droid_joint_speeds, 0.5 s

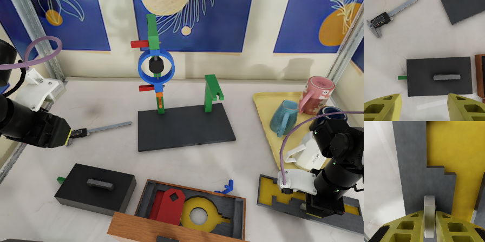R joints -1 72 40 -58 -1 -75, 178 -307 51, -1 2 -100, 96 -26 -1, 9. L joints -2 59 71 -74 5 10, 225 283 242, 45 -10 -89, -22 -97 0, 42. Camera -81 -9 606, 70 4 -71, 5 -100 -1

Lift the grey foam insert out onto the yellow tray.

[0.00, 0.00, 0.00, 0.00, 0.00, 0.00, 1.00, 0.00, 0.00, 0.00, 0.00, 0.00, 0.00, 0.54]
